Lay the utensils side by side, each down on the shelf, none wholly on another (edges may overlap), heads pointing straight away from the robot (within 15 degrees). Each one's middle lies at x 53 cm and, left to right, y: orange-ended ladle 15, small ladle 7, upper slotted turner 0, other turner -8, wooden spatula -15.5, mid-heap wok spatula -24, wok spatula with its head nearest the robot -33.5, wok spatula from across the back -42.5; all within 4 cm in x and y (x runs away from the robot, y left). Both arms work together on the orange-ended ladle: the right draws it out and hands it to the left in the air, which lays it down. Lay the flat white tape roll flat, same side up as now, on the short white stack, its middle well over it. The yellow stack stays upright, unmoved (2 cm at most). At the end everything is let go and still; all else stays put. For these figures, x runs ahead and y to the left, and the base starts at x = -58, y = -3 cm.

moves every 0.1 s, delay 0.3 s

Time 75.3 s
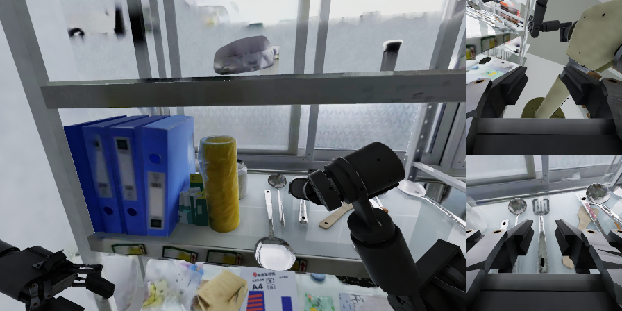C519 R555576389527547584594505467034e576589313 L437591317594519473482464409054e359617285 E500521

B495481495
B495481495
B495481496
B496481496
B496481496
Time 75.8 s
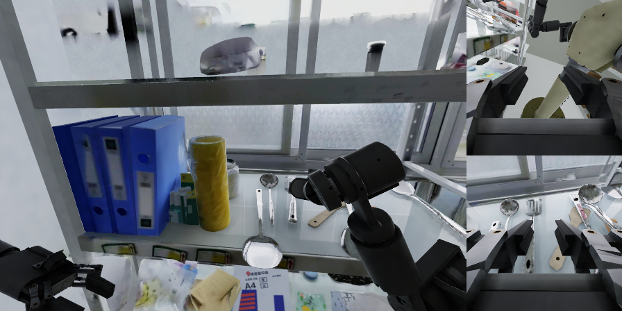C519 R556578386528547584594505466034e576590310 L437593314594519473481464409054e359618284 E500521

B496481496
B495482496
B495482495
B495482496
B495481496
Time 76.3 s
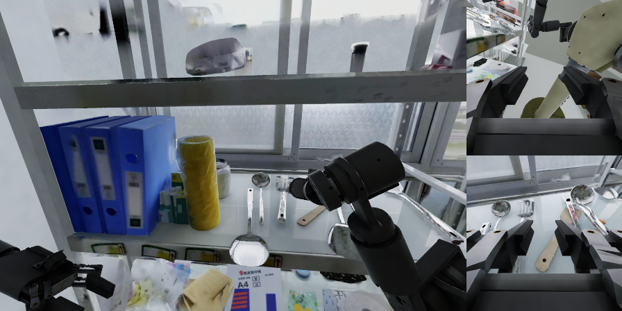C519 R560577386527547584594505467034e581589309 L442592313594519473482464409054e364617282 E500521

B495481496
B495481496
B496481495
B496481495
B496481496
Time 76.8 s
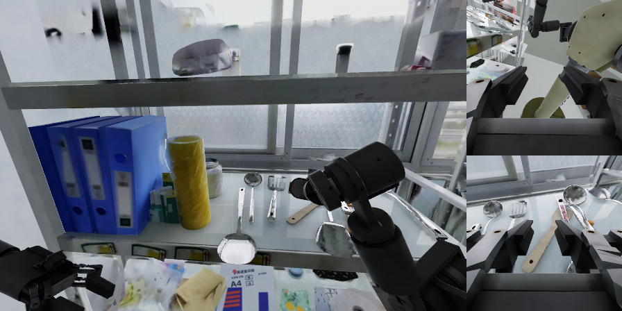C519 R552578387528547584594505466034e572591310 L433593315594519473481464409054e354619284 E500521

B495481496
B495482496
B495482496
B495482496
B496481495
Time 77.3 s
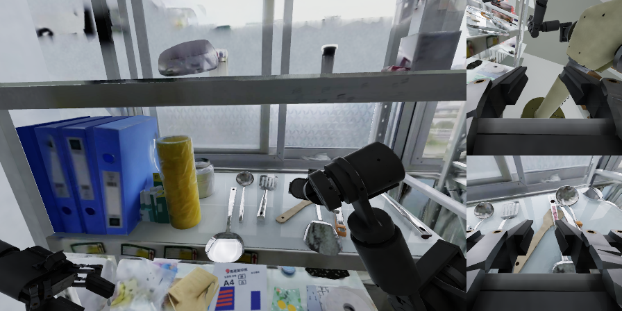C519 R556576388528547584594505466034e576589311 L437592316594519473481464409054e359617285 E500521

B496481495
B496481496
B495481496
B495481496
B495481496
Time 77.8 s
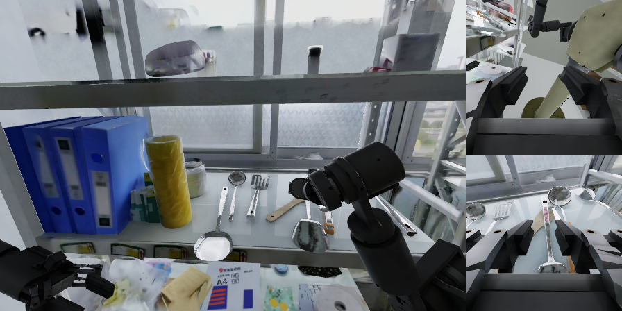C519 R557580388527547584594505467034e577593312 L438595315594519473482464409054e360621284 E500521

B495481496
B495482495
B495482495
B496482495
B496481496
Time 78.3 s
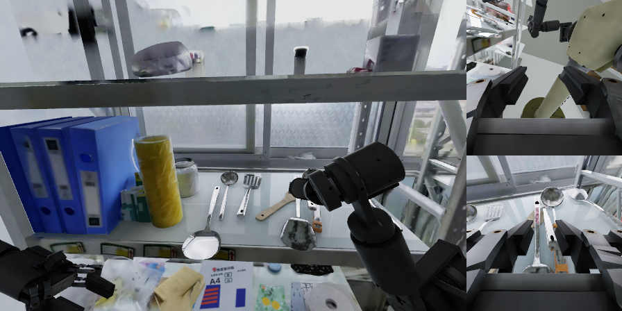C519 R557578388527547584594505467034e578591311 L439593315594519473482464409054e361619284 E500521

B496481496
B495481496
B495481496
B495481496
B495481496
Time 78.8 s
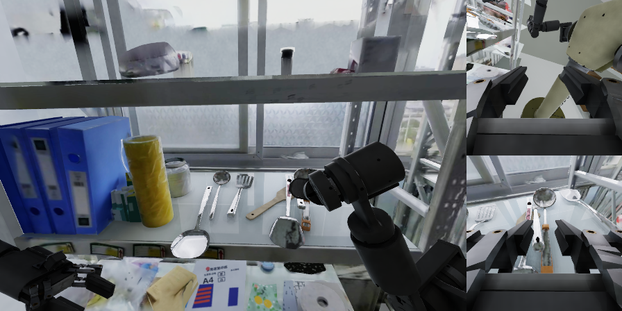C519 R555575388528547583594505466034e575587311 L436590316594519473481464409054e357616286 E500521

B496481495
B496482495
B496482496
B495482496
B495481496
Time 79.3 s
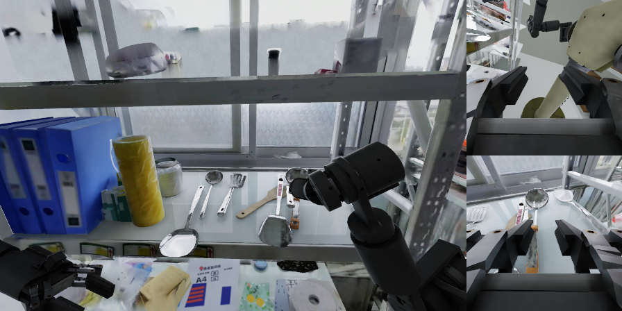C518 R555577388528547583594505466034e575589311 L436592316594519473481464409054e357617285 E500521

B495481496
B495481495
B495481495
B496481496
B497486497
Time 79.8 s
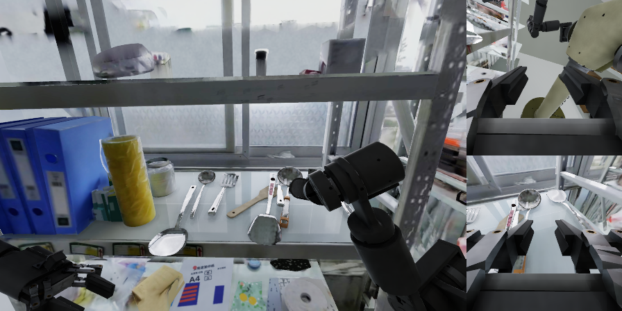C519 R556574386527547584594505467034e577587309 L438589313594519473482464409054e359615282 E500521

B498491498
hold
hold
hold
hold
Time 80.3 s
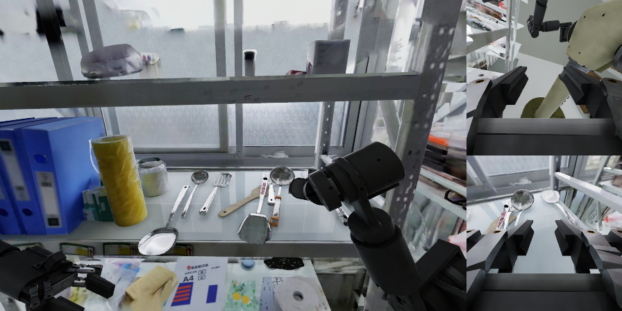C519 R556576387528547584594505466034e576589310 L437591315594519473481464409054e358617284 E500521

hold
R494504494499498500500 L505497507501499502500
R488508487498496499500 L509495514503498503500
R476515477495491499500 L516490526505496506500
R467520469494488499500e499501499 L521487536506494508500
R466524467494488499500e501501499 L523483544507493509500
R468524469494488498500 L524481548508493510500
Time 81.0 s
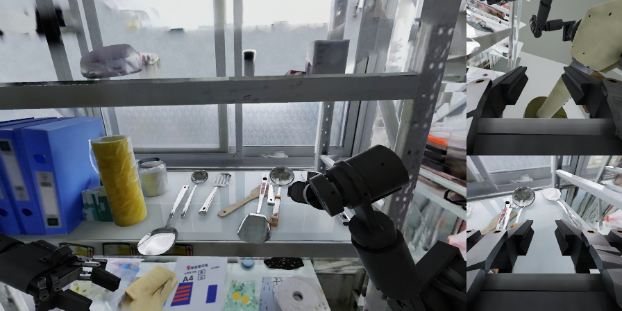C519 R552578383525549584595503470034e575590310 L439590319594524476485466407054e359614288 E500521

R476525479495492499500 L521480545508493509500
R485526488497496500500 L517481541507494508500
R489520495e506505500 L511487529505496506500
R488514498e506497503 L507490519503497504500
R487505500 L503495509
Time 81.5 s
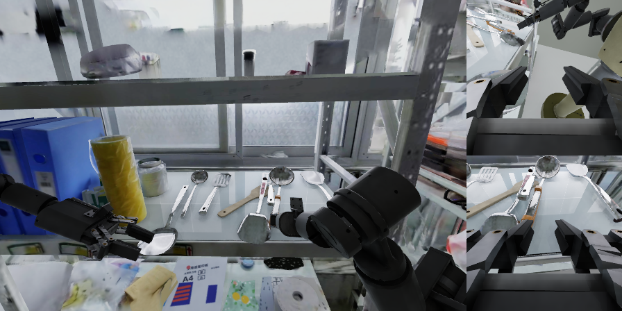C519 R537591369510557581599499488034e573593308 L451581342591541491501477403054e364599304 E500521

R485501500 L501498503
R484500500
R485500500e496489503
R492499500e501490504
R498499501
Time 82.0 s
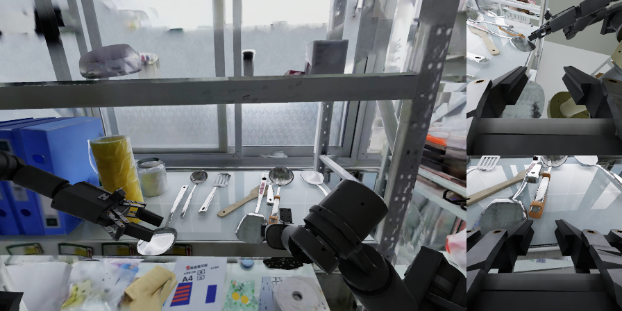C519 R530596369510558581599499489034e573593308 L454578349589546496506481402054e366592309 E500521

hold
hold
R503491502501500500500
R505483503502501500500
R504482511509503499500
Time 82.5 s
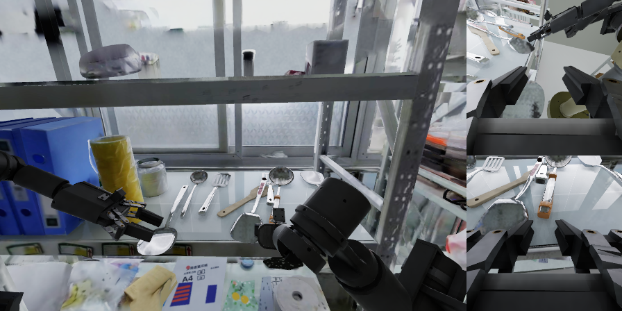C519 R527596369509558581599500489034e572590308 L454578349589546496506481402054e366592309 E500521

R501485518516506498500e506492504
R500490516514505497500e506493504
R500491513511503497500
R500496507506502499500
hold
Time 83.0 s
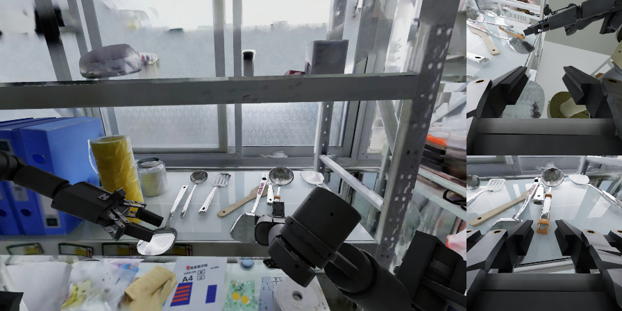C519 R528589374515545588599500483034e573587310 L454578349589546496506481402054e366592309 E500521

hold
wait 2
R501505505500500500505 L507497507498496499500
R502511510500500500505 L514494515496492498500
R503514513500500500506 L524489528494486496500
R503515514 L531486539491481495500
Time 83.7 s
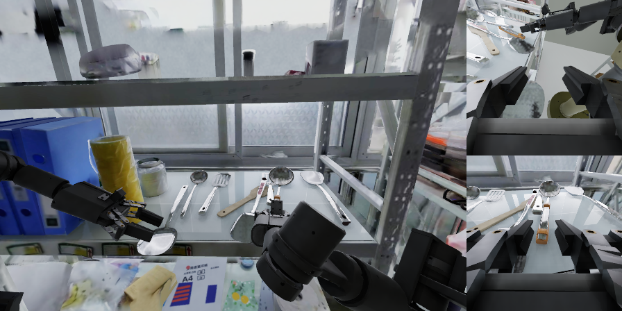C519 R528588377518538591598499481034e574587310 L454578349589546497507480402054e367592309 E500521

R503513513 L532486545490479494500
R502510511e507499502 L530487548489478494500
R502507510e506497503 L525489549489477494500
R502506509 L521491548490476494500
R501504505500500500462 L516494546490476494500
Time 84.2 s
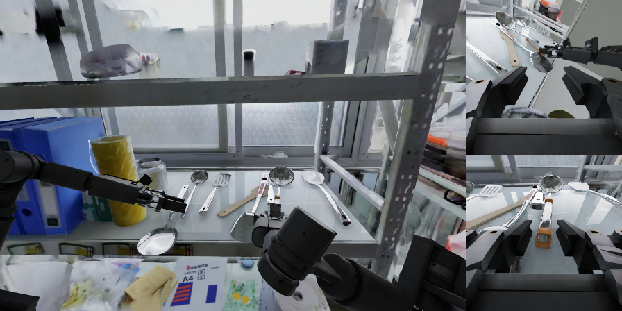C519 R530594383518538591598500481038e577591310 L469572368590540519535463414054e375593312 E500521

R500501501500500500462 L513496544490477494500
R500500500500500500473 L508499542489477494500
R500500500500500500479 L505501539489477494500
R503497493500500500479 L501504535490477494500
R506494486500500500479 L498506531490478494500
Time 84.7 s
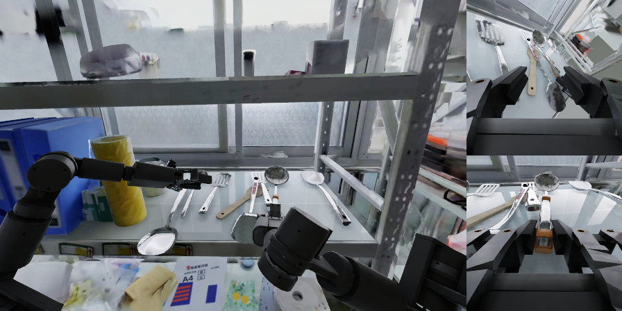C519 R530596386518538591598500481022e579590310 L478569392579538549561441447054e387594316 E500521

R507486486e503487505 L498506522492484496500
R507479487e501481507 L498505513495489498500
R505468492 L499502506498494499500
R503462496
R502468498
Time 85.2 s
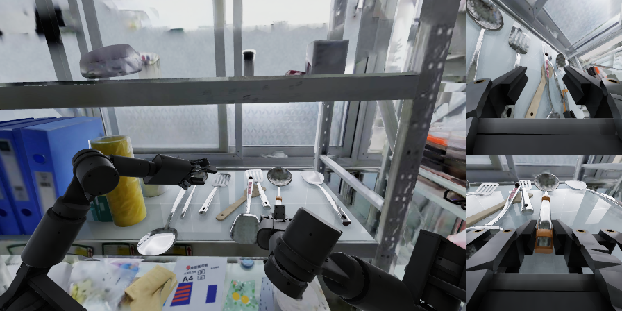C519 R532593381518539590598499481022e580588311 L478571408561541568568428483054e400593318 E500521

R501477499
R501488500
R500496500
hold
hold
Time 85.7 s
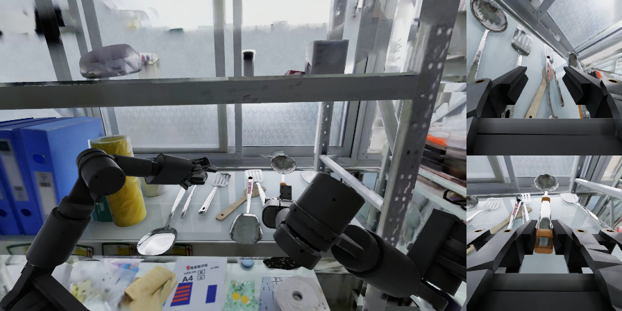C519 R534579379519539590598499480022e579579314 L478571409559542570568428486054e401593318 E500521

hold
R495499503501498495490 L499498500499495497500
R490499506501495490490 L498496500498491494500
R482498510503490483490 L498493499498485490500
R476497513504487478490 L496491498497478487500
R473497514504486475490 L497492499497478487500e521506497
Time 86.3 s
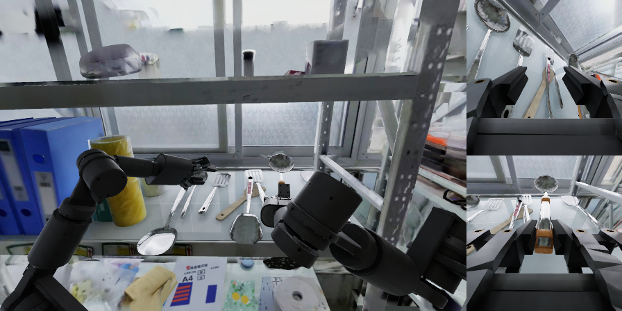C519 R533578380518537591598495483022e578577314 L478571409556541572566426491054e404594318 E500521

R472497515504486474490 L498492500498480488500e514499499
R472497516505486475490 L498495503499485491500
R472497515505485475490 L501497504499489493500
R473497515504485474490 L503501507499493496500e499491504
R473497515504486474490 L506502509500496498500e489488507
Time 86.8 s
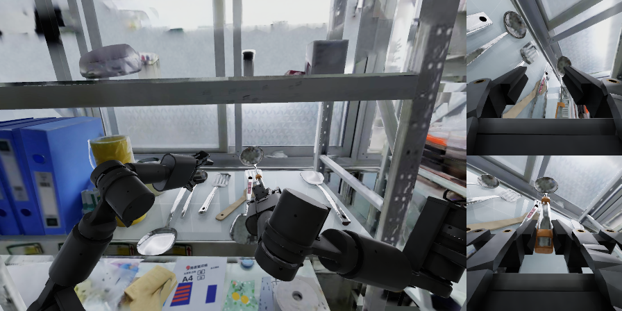C519 R520577387508526596588453505022e580572315 L476566409536535587546413516054e413597316 E500521

R473497515504486476490 L504504511
R474497514504486477490 L506505511
R482498510503490483490 L506505511e492491505
R488498507502494489490 L507505510e490489506
R494499504501497495490 L503503506
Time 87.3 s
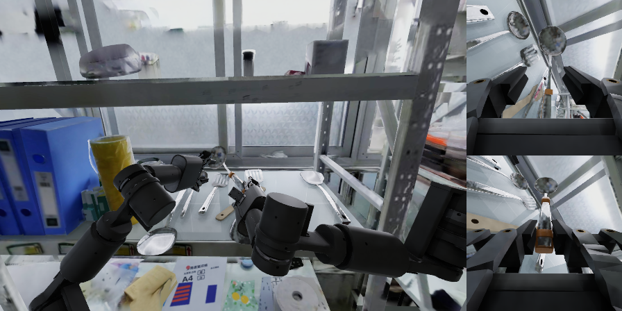C519 R506576394493519598556420520022e582566316 L478568413529534589539410521054e415594317 E500521

R498499501 L501500502
hold
hold
hold
hold
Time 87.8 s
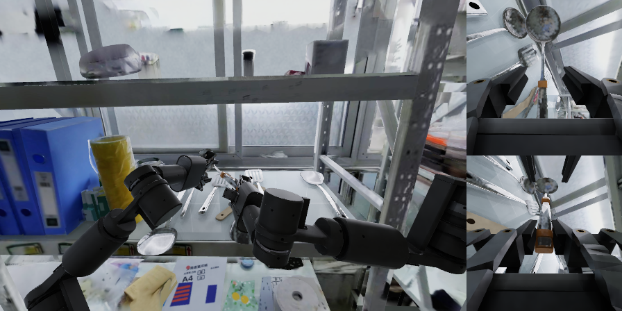C519 R501576398486518597538410522022e583562316 L480569417529534590539410521054e412592318 E500521

L503506507
L506511514
L507511517
L507509518e497491504
L506507517e496488505
L503504517
L502503509500500500460
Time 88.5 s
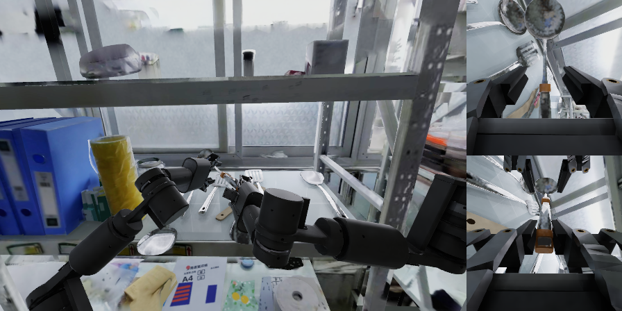C519 R501576398486518597538410522022e583562316 L483573422529534590539410521054e413592318 E500521

L501501502500500500460
L500500500500500500460
L500500500500500500477
L500500500500500500480
L500500500500500500480
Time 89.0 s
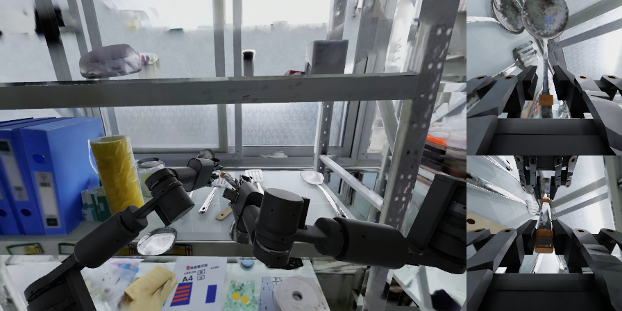C519 R501576398486518597538410522022e583562316 L484575427529534590540411521024e412589319 E500521

L500500500500500500480
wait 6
R500500500500500500524
R500500500500500500524
R500498491500500500522
R499496483500500500507
R499491470499498500500 L495500499500502505490e488491504
R499487460499496500500 L489501498499504509490e481487505
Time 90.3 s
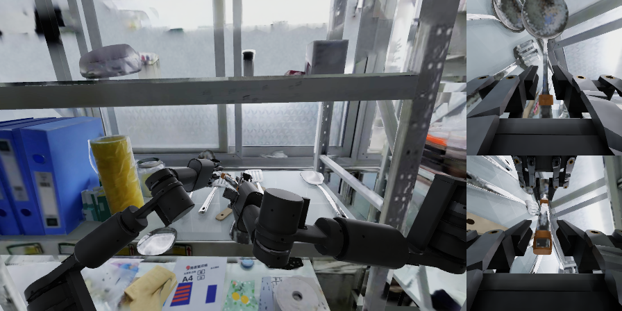C519 R501575397486518597538410522040e584562316 L484576427529534589539411522021e411589320 E500521

R505482462496488500505 L479502496499508516490
R511479466492481500505 L473504495499511522490
R518475470491478501509 L468504495499512525490
R518475470490475502508 L467504494499512525490e478484502
R518476473490477502510 L467504493499512525490e484487500
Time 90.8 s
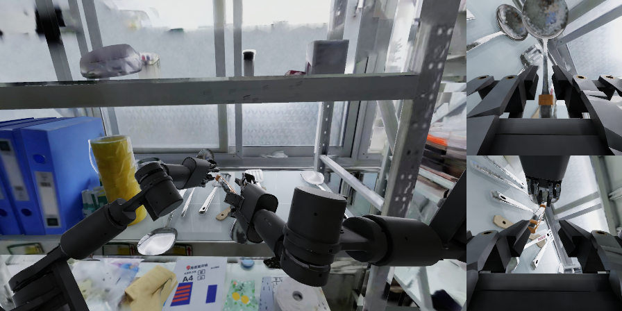C519 R501569380473523593534412532045e592557316 L478577426530541586558420517021e404583321 E500521

R517477474491479502507 L468505493498512525490
R512484480493484502506 L466505495498510525490
R510489488495490502500 L465505497498509525490e494484501
R504495494497495501500 L463510501495506526490e507486502
L462513505493502525490
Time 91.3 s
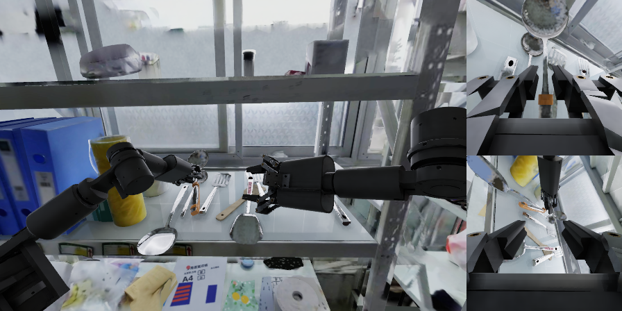C519 R508556365437535570518419556055e626552311 L461580423526556579591458500021e392573323 E500521

Re503491497 L463515507493499524490
Re504490496 L464516509494497522490e524490503
L475515507496498516490e524504502
L485515504497499510490
L494514502498499504490
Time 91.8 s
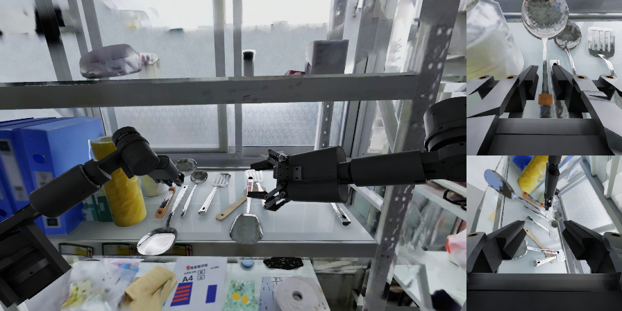C519 R509554362432536564515422560056e632551308 L440587426501570572600504496021e394564324 E500521

L499513500
L501507500500500500514e506514499
Re502493497 L500502500500501500513e506510500
Re502493498 L501502499500500500512
L500501500500500500505
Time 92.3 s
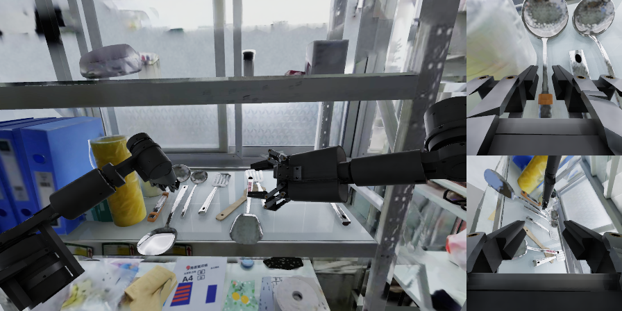C519 R509554362432537564514422560056e633550308 L435593428490571570599516497021e400566324 E500521

hold
hold
hold
hold
hold
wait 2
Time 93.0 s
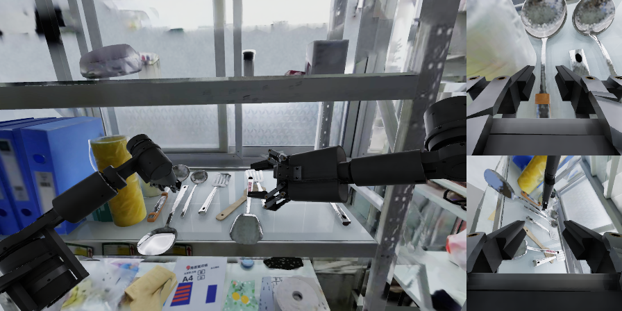C519 R509554362432537564514422560056e633549307 L435593428490571570599516497032e401568324 E500521

L503492497504500502500
L507484495508501504500
L516481491509502503500
L522479487509503500500e510521498
L535483480504504492500e516521497
L544490474499505484500
L550491471498506481500
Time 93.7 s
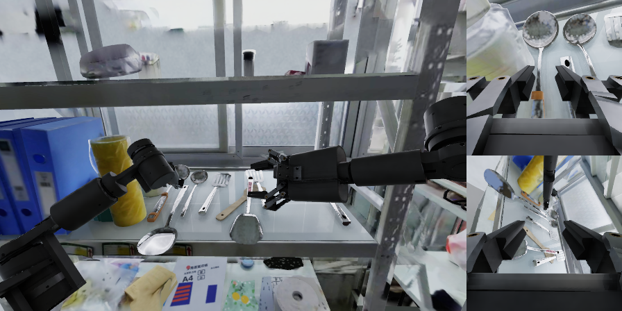C519 R509554362432537564514422560056e634549307 L440587425490563577598519497032e401571324 E500521

L551492471497506480500
L553492470496507480500
L552491470496507480500
L546496471495502487500
L538502473494498493500
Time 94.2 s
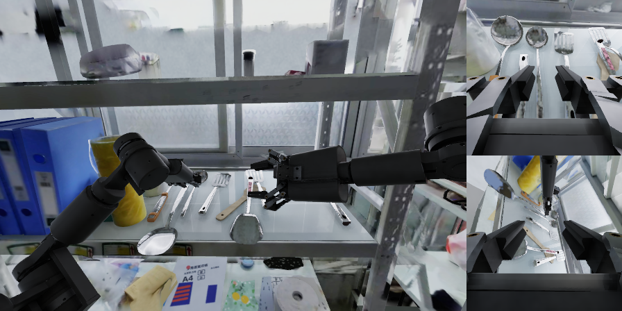C519 R509554362432537564515422560056e634549307 L461581412513563577599493489032e408578322 E500521

L524506481495495500505
L512507488496494505505
L505503494499497504500e503488502
L501500499e494494503
hold
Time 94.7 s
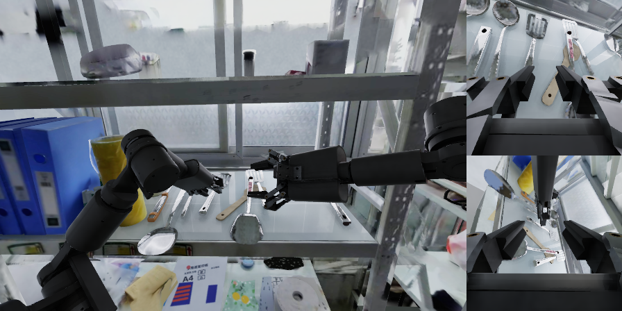C519 R510554362432537564515422560056e634549307 L482580397527566570596472489033e420580320 E500521

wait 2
B500495498
B500490495
B501485493
B501482493
B502481491
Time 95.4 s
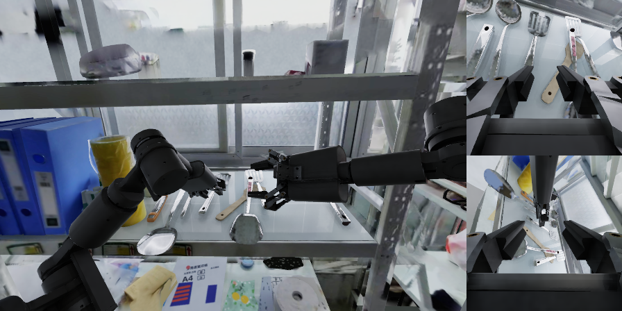C519 R510554362432537564515422560056e634549307 L482582396522568570597476493036e422577321 E500521

B502481491
B502481491
B502481491
B503482492
B503482492
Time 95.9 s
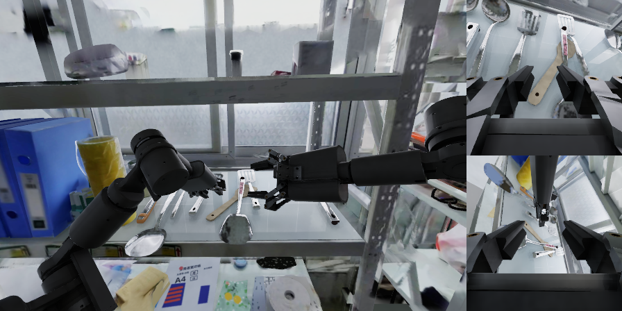C519 R510555362432537564514422560056e634550307 L483583396522568570597476493036e422578320 E500521

B503482491
B503481491
B502486494
B501491496
hold
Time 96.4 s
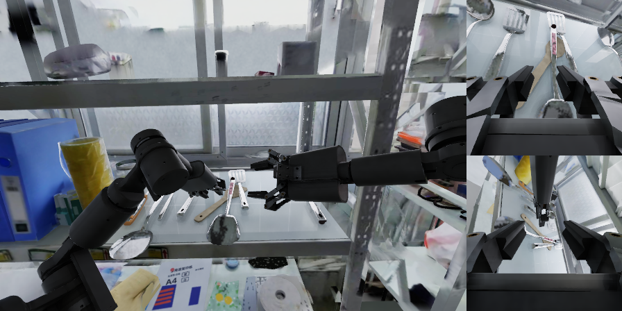C519 R511553364432537564514422560056e634548309 L483581398522568570597476493036e422576322 E500521

hold
hold
hold
L504507500
L508514501499500499500
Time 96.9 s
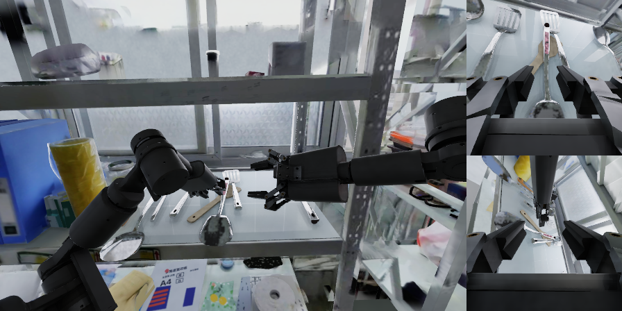C519 R512558365432537563514422560056e636553311 L484585399522568570597476493036e424581323 E500521

L510520502
L510523502e494508500
L508520502e491506501
L503516503
L502513503
L501512503
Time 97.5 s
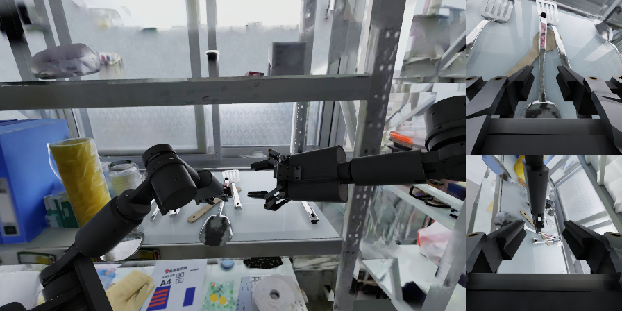C519 R512558365432537563514422560056e636553311 L489593399523568570597475493036e423584322 E500521

L500507501500500500464
L500502500500500500464e495499501
L500500500500500500475e496497502
L500500501500500500476
L500500500500500500476
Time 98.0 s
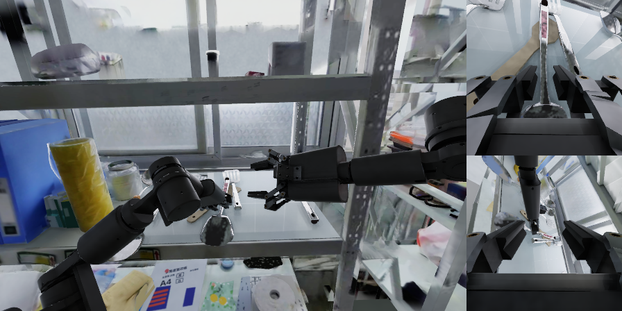C519 R512558365432537563514422560056e636553311 L490598400523568570597475493025e422587322 E500521

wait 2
L498493500
L496485500
L495476500
L494470500
L495474500
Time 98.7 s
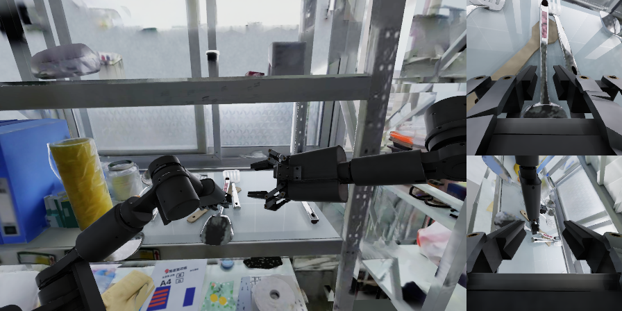C519 R512558365432537563514422560056e636553311 L489597400523568570597475493025e421585323 E500521

L496480500
L498489500
L500496500
hold
hold
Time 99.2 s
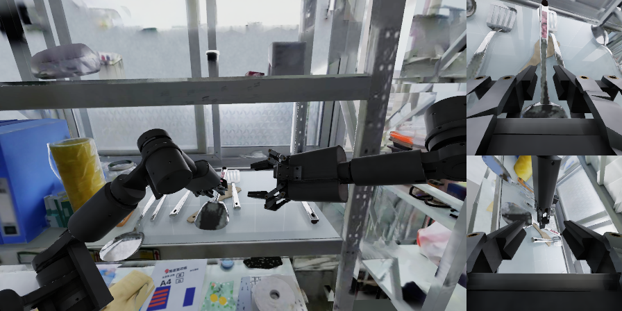C519 R512558365432537563514422560056e636553311 L487586400523568570597475493025e421577324 E500521

L497498504502504500490
L494495508504509500490
L488492514508515501490
L485489519511520502490
Re502492497 L483489519512522503490
Re503491497 L485489515513523503490
